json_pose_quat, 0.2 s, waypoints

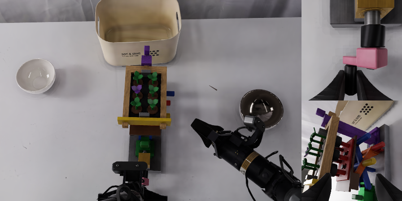R 325 -139 167, 72 64 -27, 8 -47 -88, 53. L 200 29 36, 33 -4 -94, -7 -100 2, 13. Camera -3 -4 968, 45 -1 -89, -3 -100 0
{"right": {"position": [0.325, -0.139, 0.167], "rotation": [0.486, -0.780, 0.168, -0.356], "gripper": 0.053}, "left": {"position": [0.200, 0.029, 0.036], "rotation": [0.015, 0.985, -0.034, 0.171], "gripper": 0.013}}

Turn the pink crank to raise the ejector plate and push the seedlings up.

{"right": {"rotation": [0.484, -0.781, 0.166, -0.359], "gripper": 0.054}, "left": {"position": [0.201, 0.037, 0.055], "rotation": [0.008, 0.984, -0.033, 0.177], "gripper": 0.000}}
